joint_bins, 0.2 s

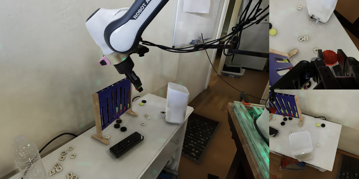R joints 32 32 -29 -108 -7 114 -34, 533 -20 240, -34 -38 -86, -70 72 -4, 31. Camera 336 571 515, 31 -85 -42, -94 -35 0

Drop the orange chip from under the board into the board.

124 119 127 126 140 131 142 0
